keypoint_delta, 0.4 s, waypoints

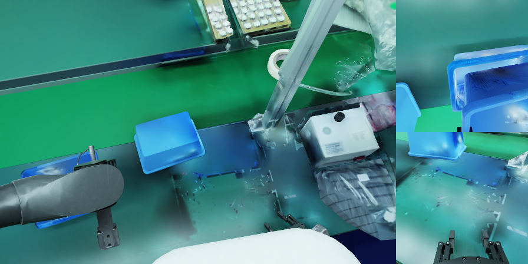R 213 813 122, -55 41 73, 80 0 60, 44. L -260 705 248, -32 85 42, -93 -20 -31, 9. Camera 833, 0 90 44, 100 0 0

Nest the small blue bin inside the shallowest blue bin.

R500500500497500497504500503 L499509500509503502492499496
